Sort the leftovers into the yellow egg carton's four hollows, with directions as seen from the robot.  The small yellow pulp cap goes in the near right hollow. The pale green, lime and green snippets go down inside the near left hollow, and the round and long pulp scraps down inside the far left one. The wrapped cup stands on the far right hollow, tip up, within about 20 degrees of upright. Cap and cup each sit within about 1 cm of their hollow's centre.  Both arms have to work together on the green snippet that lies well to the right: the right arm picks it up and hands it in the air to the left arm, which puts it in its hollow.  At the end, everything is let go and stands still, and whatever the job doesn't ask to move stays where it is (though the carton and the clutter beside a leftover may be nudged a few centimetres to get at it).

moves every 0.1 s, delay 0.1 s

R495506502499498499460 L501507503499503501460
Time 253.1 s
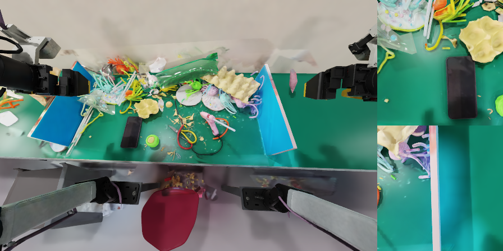C566 R590565301504589545600499494094 L412568312505588546600498493095

R491511504498497498460 L502513506498507502460
R481523508496491495460 L503523511496515504460
R474529512495486493463 L504528515494522506463
R470535516493479489472 L506532517492530507473
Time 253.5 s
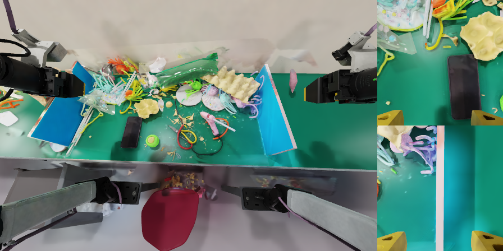C566 R585570302503591541600497500037 L412572313505590544599500487038

R469537519491474486490 L508533518492536508491
R470539520489470484500 L509532516491541509500
R471541519488469483500 L510531514491543509500
R471541517488468482500 L510530513490544509500
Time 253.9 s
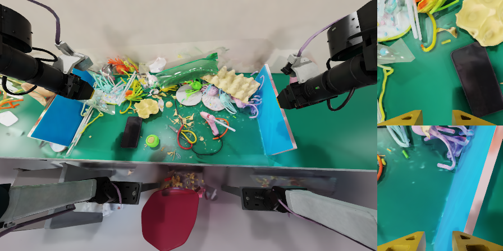C566 R574583307503595530595488529019 L412583319509595531590506457020

R470541517488467482500 L509526512491544509500
R466546518488467483500 L508524512491544509500
R464551519488468484500 L506524511491544510500
R468554518492478488500 L505527510489544510500
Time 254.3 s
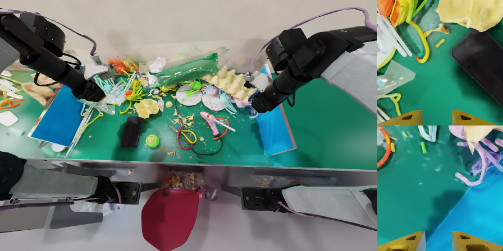C566 R562597313511598518577480561019 L415593325511598518564507424020

R474555517496487492500 L505530509488544511500
R488548514500494496500 L504531508488540510500
R496542514502497498500 L504531507489537509500
R500532512503499499500 L503533507492527507500
